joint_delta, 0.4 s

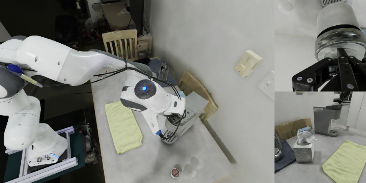R joints -3 9 -15 -116 33 153 -47, 673 -192 333, 54 3 -84, -6 100 1, 0. Camera 361 -472 954, 23 61 -76, 93 -36 0

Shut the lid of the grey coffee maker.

R495509507487522521478501
